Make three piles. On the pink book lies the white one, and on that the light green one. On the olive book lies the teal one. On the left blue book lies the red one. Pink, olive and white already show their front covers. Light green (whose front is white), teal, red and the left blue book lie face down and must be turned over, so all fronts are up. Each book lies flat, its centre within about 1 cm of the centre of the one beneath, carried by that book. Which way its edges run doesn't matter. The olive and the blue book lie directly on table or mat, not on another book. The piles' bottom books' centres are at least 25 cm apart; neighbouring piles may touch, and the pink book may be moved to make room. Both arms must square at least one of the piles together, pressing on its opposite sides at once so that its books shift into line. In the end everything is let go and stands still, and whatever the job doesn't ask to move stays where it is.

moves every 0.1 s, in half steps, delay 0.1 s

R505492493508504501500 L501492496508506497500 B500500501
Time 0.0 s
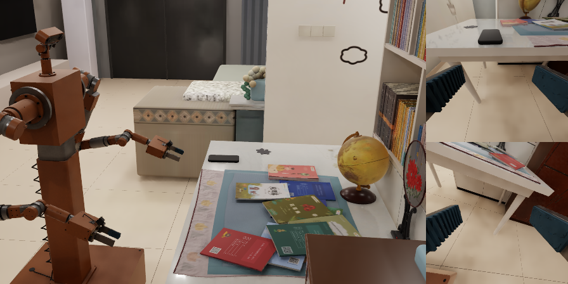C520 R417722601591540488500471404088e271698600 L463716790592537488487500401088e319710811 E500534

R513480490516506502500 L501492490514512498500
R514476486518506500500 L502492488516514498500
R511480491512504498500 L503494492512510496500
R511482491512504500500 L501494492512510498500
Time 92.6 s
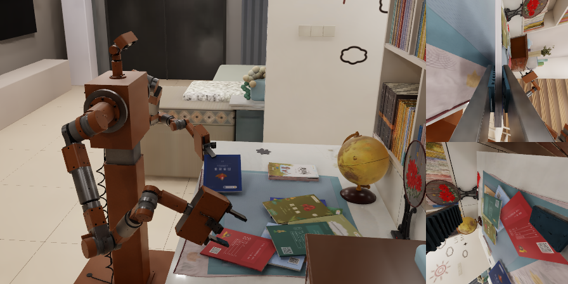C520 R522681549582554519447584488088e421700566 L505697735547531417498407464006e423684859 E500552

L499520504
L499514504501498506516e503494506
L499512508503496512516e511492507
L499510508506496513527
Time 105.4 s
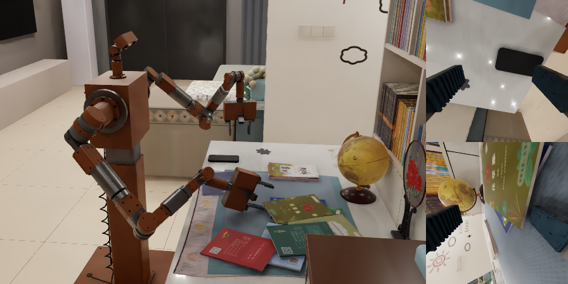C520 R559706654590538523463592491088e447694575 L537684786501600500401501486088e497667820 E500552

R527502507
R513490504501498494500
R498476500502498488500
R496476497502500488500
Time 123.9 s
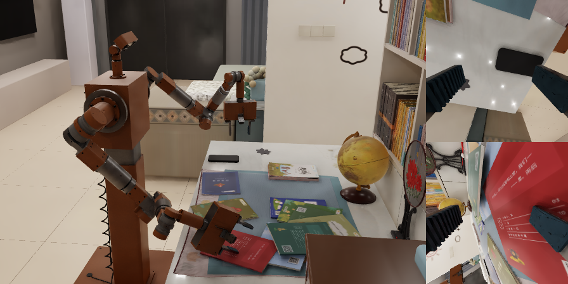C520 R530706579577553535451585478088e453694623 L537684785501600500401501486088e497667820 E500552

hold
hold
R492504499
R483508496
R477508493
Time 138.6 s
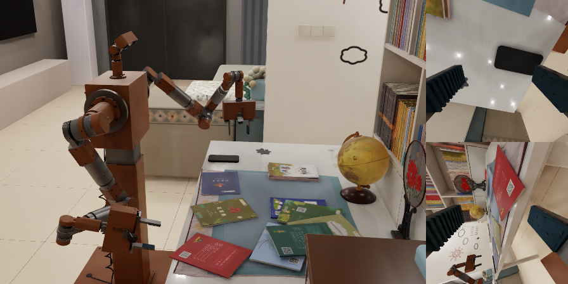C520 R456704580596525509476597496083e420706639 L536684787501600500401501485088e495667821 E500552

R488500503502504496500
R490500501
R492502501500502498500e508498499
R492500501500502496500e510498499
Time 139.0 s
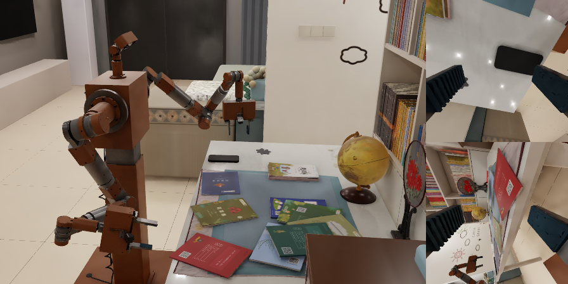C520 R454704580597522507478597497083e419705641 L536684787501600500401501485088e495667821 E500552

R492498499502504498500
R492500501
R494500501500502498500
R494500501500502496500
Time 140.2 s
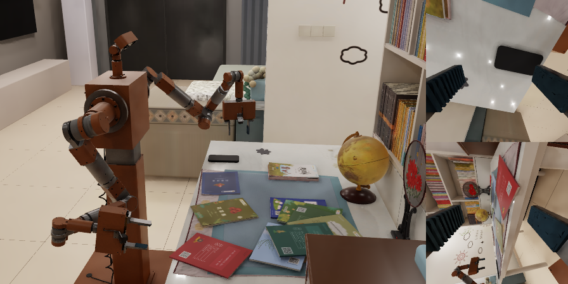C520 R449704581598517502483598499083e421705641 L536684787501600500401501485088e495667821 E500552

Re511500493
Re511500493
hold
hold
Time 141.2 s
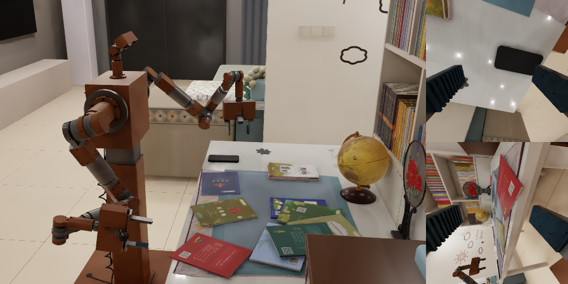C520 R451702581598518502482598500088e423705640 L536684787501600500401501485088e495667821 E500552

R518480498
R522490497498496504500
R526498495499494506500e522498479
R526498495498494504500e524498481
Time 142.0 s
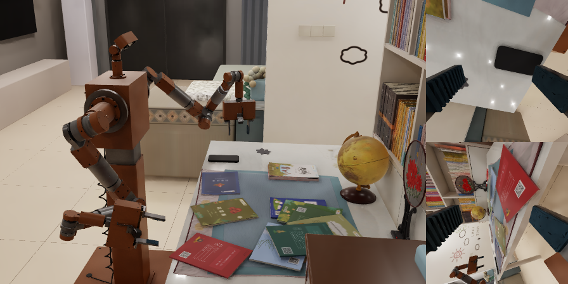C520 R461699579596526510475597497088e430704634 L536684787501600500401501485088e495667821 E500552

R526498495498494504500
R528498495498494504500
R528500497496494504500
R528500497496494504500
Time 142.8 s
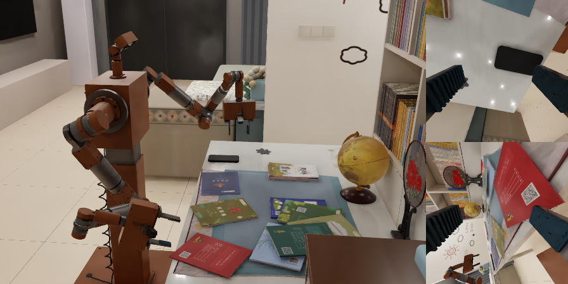C520 R473699578592534518467594492088e435703629 L536684787501600500401501485088e495667821 E500552

R526498497499494506500
R526500495498494504500
R528500495498494504500e503500490
R528498497499494506500
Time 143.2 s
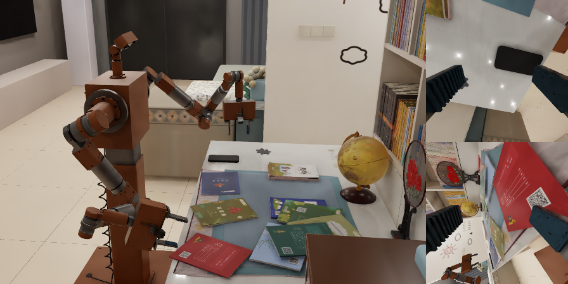C520 R479699577590537521464593489088e438702627 L536684787501600500401501485088e495667821 E500552

R526498497499494506500
R526500495498494504500
R526500495500494504500
R526498497498496504500
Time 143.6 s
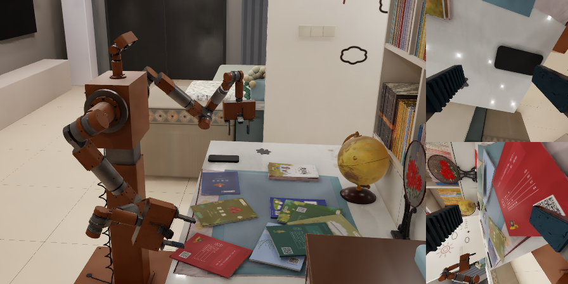C520 R484699576587542525461591487088e440702625 L536684787501600500401501485088e495667821 E500552

R528498497498496504500
R528498497499494506500
R526498495499494506500
R526498495498494504500
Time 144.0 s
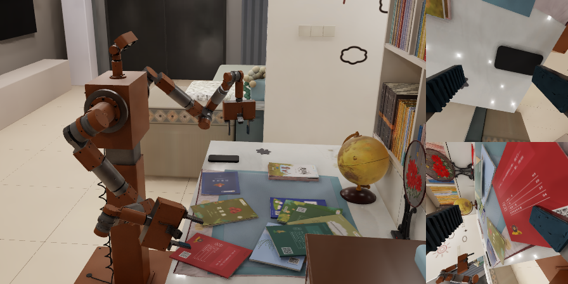C520 R490699575584546528457589484088e443701622 L536684787501600500401501485088e495667821 E500552

R524500495498494504500
R514500498
R514498498500498502500
R516500498500496504500
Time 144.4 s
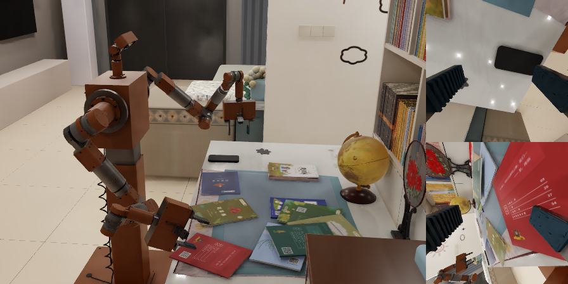C520 R494700575582548531455588482088e445700620 L536684787501600500401501485088e495667821 E500552

R516498496
R514498496498498502500
R514500498500496502500
R512500499500496502500
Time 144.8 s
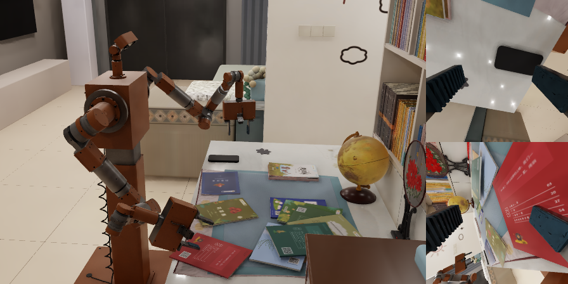C520 R498700574580550532454587481088e446699618 L536684787501600500401501485088e495667821 E500552

R510498497
R510498499500498502500
R510500499
R508500497
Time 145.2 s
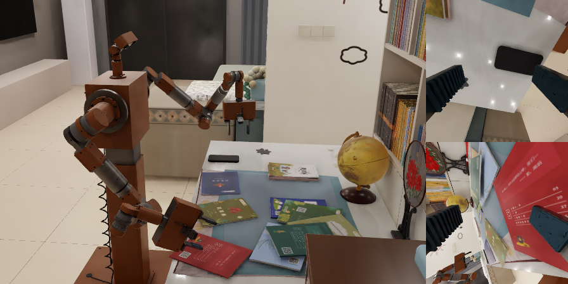C520 R500699574579551534453586480088e448699617 L536684787501600500401501485088e495667821 E500552

R506500499500498502500
R506500499
R506498497
R506498499498498502500
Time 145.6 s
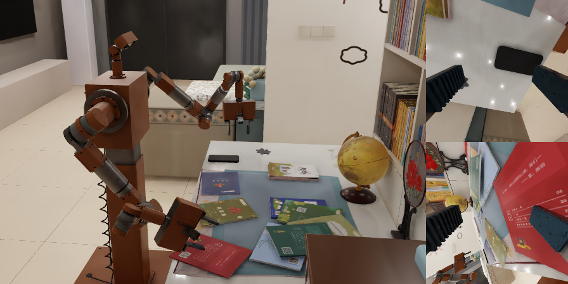C520 R502700574578552535453586479088e448699616 L536684787501600500401501485088e495667821 E500552

R508500499
R508500497
R506500499500498502500
R506500499
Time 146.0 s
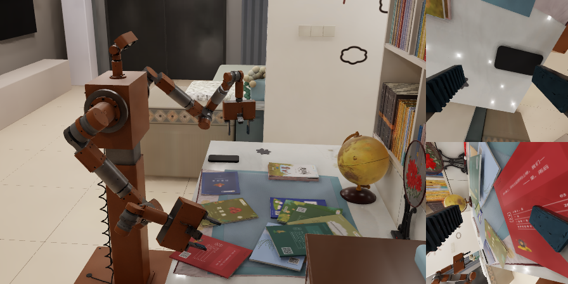C520 R503700573577553535452585478088e449698615 L536684787501600500401501485088e495667821 E500552

R506498497
R506498499
hold
hold
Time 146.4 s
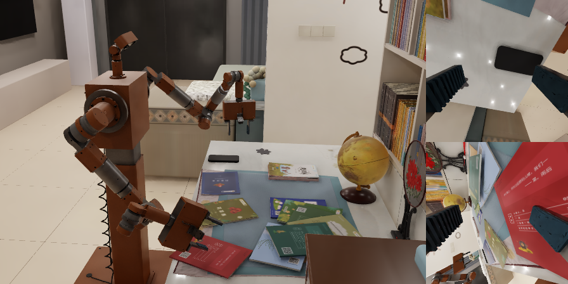C520 R504699573577554535451584478088e450698615 L536684787501600500401501485088e495667821 E500552

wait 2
R498508500
R498516500
R500516502500498502500
R498514500
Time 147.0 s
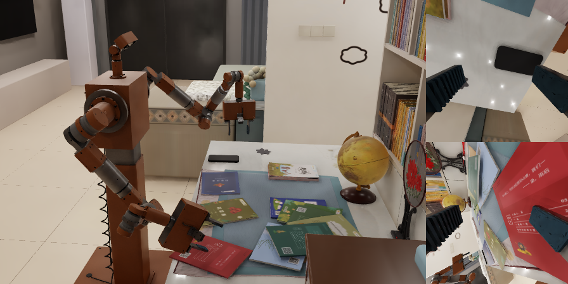C520 R505701573577554535451584478088e449698615 L536684787501600500401501485088e495667821 E500552

R498512500
R500512502
R500510502
R498510500
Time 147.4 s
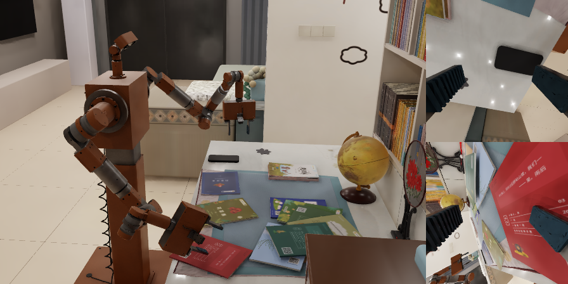C520 R504704573576554536451584477088e448699616 L536684787501600500401501485088e495667821 E500552

R498508500
R500506500
R500506500
R500506502
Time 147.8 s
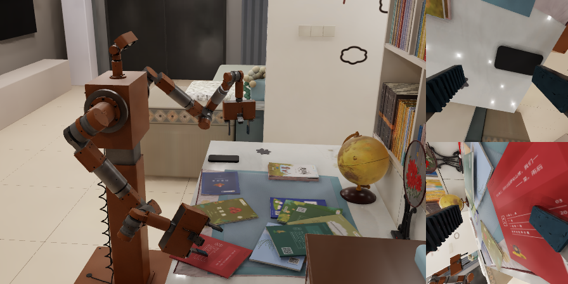C520 R504705573576554536450584478088e447699616 L536684787501600500401501485088e495667821 E500552

R500508502
R500508500
R498506500
R498506500
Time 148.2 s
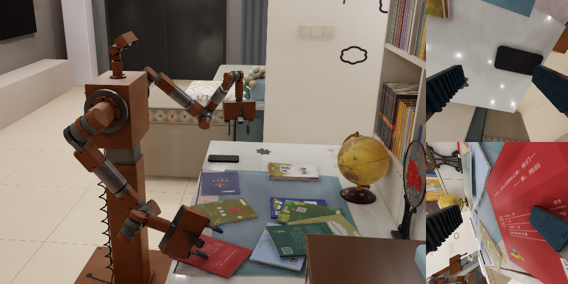C520 R504707573576554536450584478088e446700617 L536684787501600500401501485088e495667821 E500552

R500508500
R500508500
R500506500
R500504500
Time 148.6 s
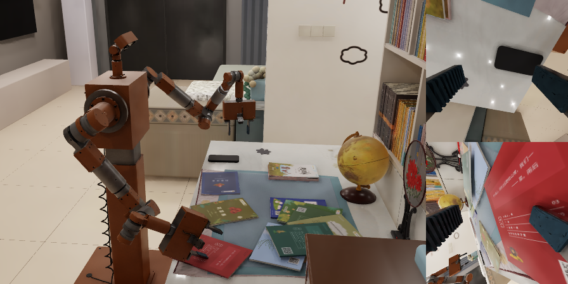C520 R504708573576554536451584477088e446700617 L536684787501600500401501485088e496667821 E500552

hold
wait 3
R492502501
R482504502
R476504503
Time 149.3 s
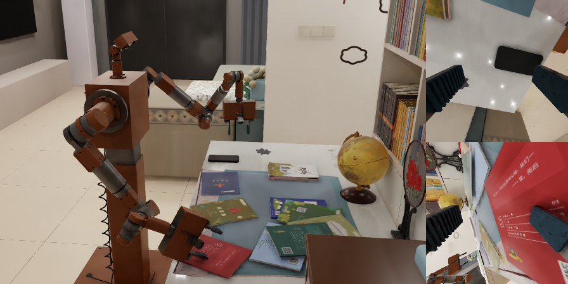C520 R504708573577553535452585477088e445700618 L536684787501600500401501485088e496667821 E500552

R472502503
R472502503
R476504501
R474504501
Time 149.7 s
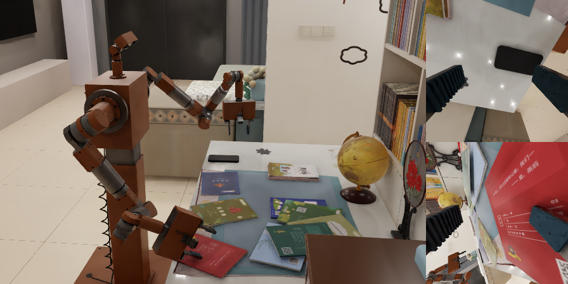C520 R499708574577553536452584476087e443702618 L536684787501600500401501485088e495667821 E500552

R472504503
R472504503
R474502503
R474502501
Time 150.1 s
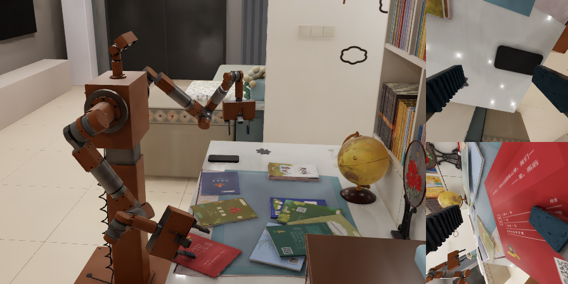C520 R493708575577553536452585476087e440703618 L536684787501600500401501485088e495667821 E500552

R472504501
R472504503
R474502503
R484490500
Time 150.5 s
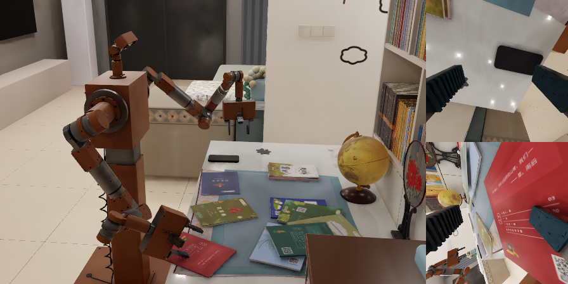C520 R488708576577553536452585476087e438704618 L536684787501600500401501485088e495667821 E500552

R492480499
R494474501500502500500
R486484502500506496500
R478496502501510492500
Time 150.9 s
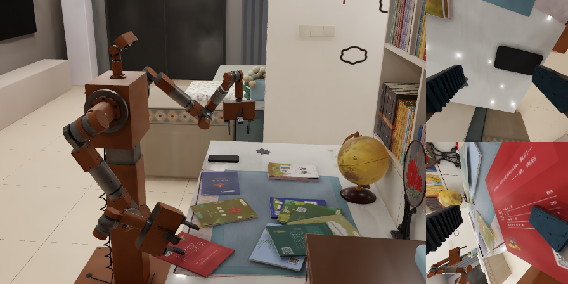C520 R485705576577554535451584478087e438704617 L536684787501600500401501485088e495667821 E500552

R472500505503510492500
R472500505503508492500
R472500505501508492500
R474500505501510494500
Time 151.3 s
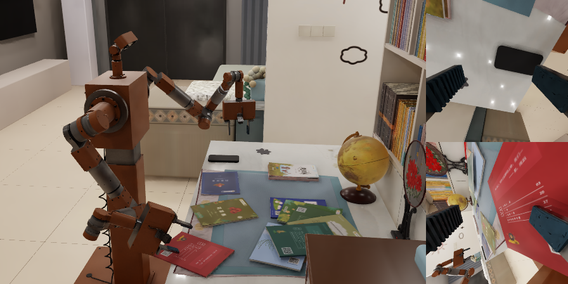C520 R479704577582548530455588483087e436705621 L536684787501600500401501485088e495667821 E500552

R474500503503510494500
R474500503503508492500
R474502505501508492500
R472502505501510492500
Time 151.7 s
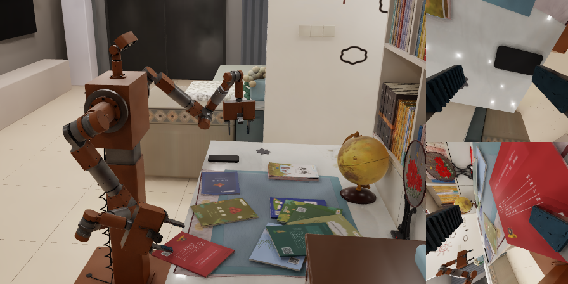C520 R474704577587542525460591487087e433705625 L536684787501600500401501485088e495667821 E500552

R472502505501510492500
R472500505501508494500
R482500504502504496500
R484502502502506496495
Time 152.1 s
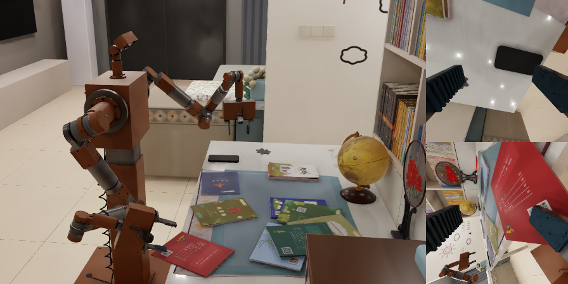C520 R468704578591537519464593490087e430705630 L536684787501600500401501485088e495667821 E500552

R476500503503508494495
R472500505503508492500
R474502505501510492500
R476502505501508494500
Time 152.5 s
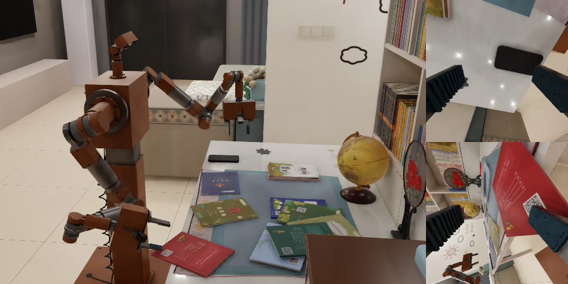C520 R463704579594532515469595493084e428705633 L536684787501600500401501485088e495667821 E500552

R478500504501506494500
R480500502501506494500
R482502502502506496500
R484502502502506496500
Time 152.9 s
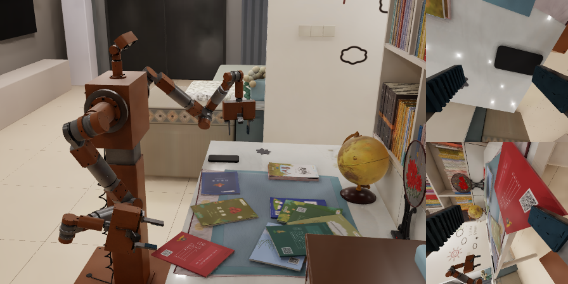C520 R459704580596527510473596496084e426705636 L536684787501600500401501485088e495667821 E500552

R486500504502504496500
R486500504502504496500
R488500501
R490500501500504498500
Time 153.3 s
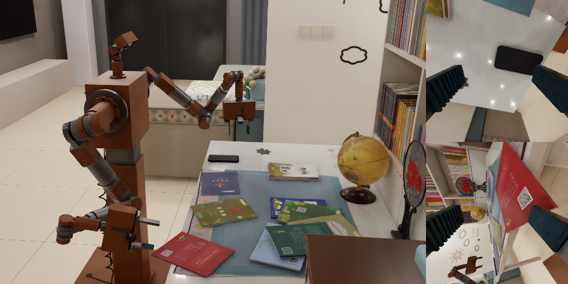C520 R456704580597524507476597497084e425705638 L536684787501600500401501485088e495667821 E500552

R490500501500504496500
R490500503
R492500503502502498500
R494500501
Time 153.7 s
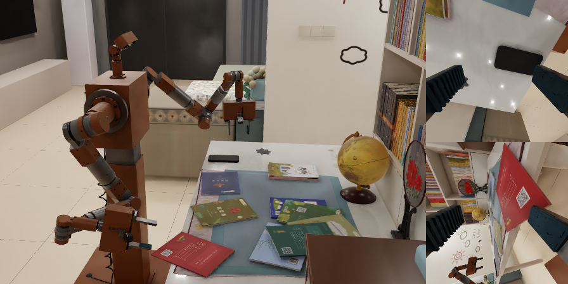C520 R454704580598522505478598498084e424705639 L536684787501600500401501485088e495667821 E500552

R492502501500504498500e512498497
R492500501e514498496
R494498501
R494500501500502498500
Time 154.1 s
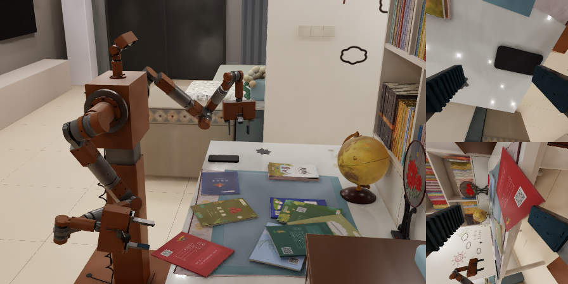C520 R452704581598520502480598499084e425704639 L536684787501600500401501485088e495667821 E500552

R494500501502504498500
R492500501
R494500501500502498500
R494500501e511498493
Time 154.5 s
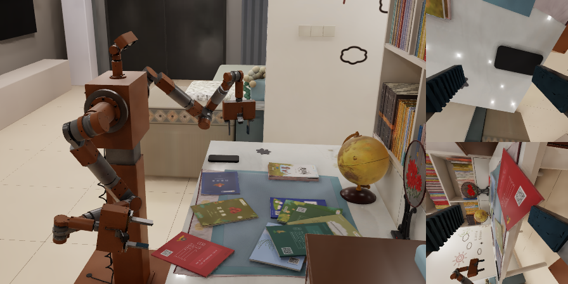C520 R451704581598519501481598500084e425704640 L536684787501600500401501485088e495667821 E500552

R494500503500502498500e515500490
hold
hold
hold
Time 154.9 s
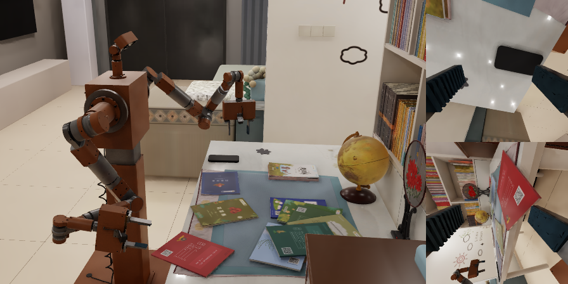C520 R449704581598518500482598500084e426704639 L536684787501600500401501485088e495667821 E500552

hold
R504512502
R507522505500502498500
R507524509
R509524509502504500500
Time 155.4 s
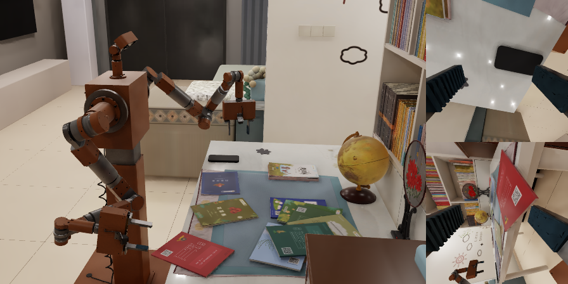C520 R450707582598517499483598499084e427703641 L536684787501600500401501485088e495667821 E500552

R509522507e521488510
R513520507e526490501
R520516502500502498500
R523514503
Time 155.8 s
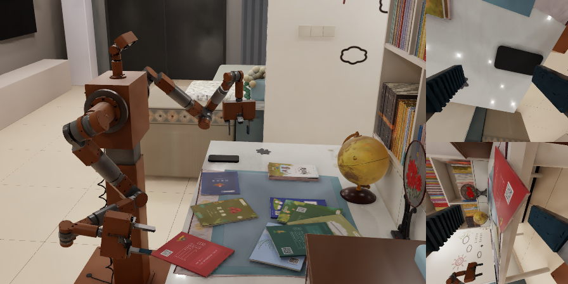C520 R453712583598517497483598500084e431701644 L536684787501600500401501485088e495667821 E500552

R525510503
R526506501e532486498
R526504499e535486492
R526502497
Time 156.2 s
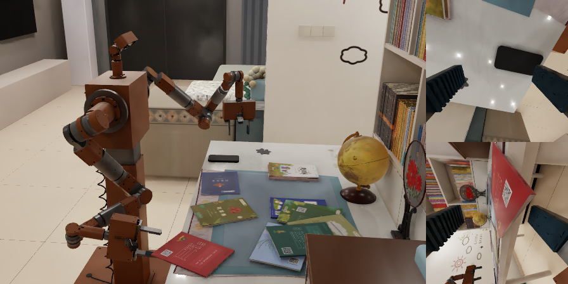C520 R458714584599517497483599501084e435698645 L536684787501600500401501485088e495667821 E500552

R526502499
R526502499
R514490500e527488491
R502476502e528492485
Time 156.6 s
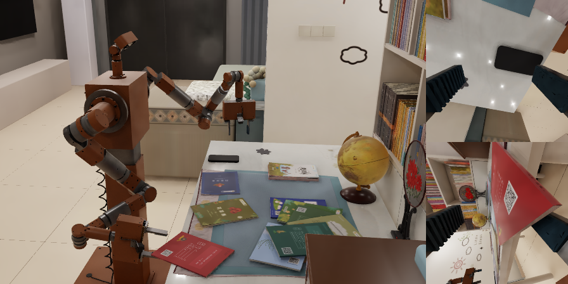C520 R463714583599517497483599501084e439696645 L536684787501600500401501485088e495667821 E500552

R500472498
R500472498
R498472498
R498482498
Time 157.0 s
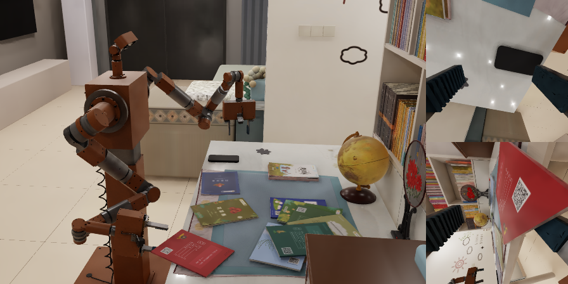C520 R463709583599517497483599501084e443695642 L536684787501600500401501485088e495667821 E500552

R500494500500502500460e517496488
R500498500500502500460e515496490
R502500498500500500460
R500500500500500500460
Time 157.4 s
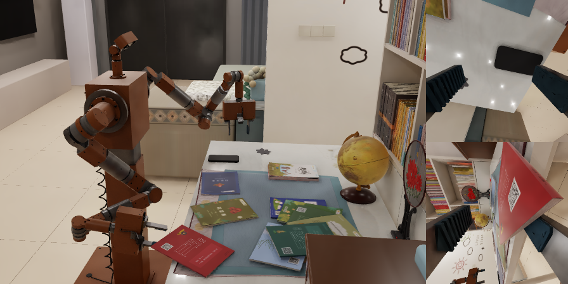C520 R463707583598517496483599502056e445695641 L536684787501600500401501485088e495667821 E500552

R500500500500500500460
R500500500500500500463
R500500500500500500476
R500500500500500500488
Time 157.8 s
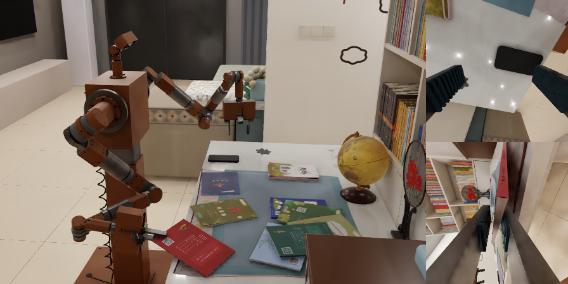C520 R463707583598517496483599501009e445695641 L536684787501600500401501485088e495667821 E500552

R500500500500500500495
R500500500500500500495
R500500500500500500495
R500488500
R500476500
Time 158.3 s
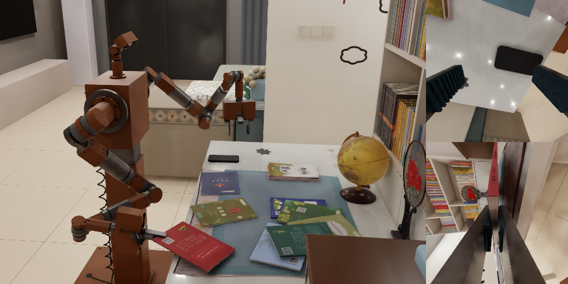C520 R463707583598517496483599501006e445695640 L536684787501600500401501485088e495667821 E500552

R500474500
R500472500
R500476498
R500490498
